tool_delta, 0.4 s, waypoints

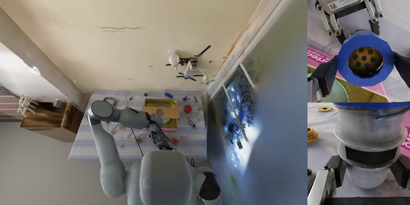R -6 1269 279, -64 34 69, 73 0 68, 56. L -1 1184 273, -1 100 0, -88 -1 -48, 71. Camera 1293, -1 90 43, 100 1 0

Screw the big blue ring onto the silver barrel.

R500500500501500499486 L500499506500499500486
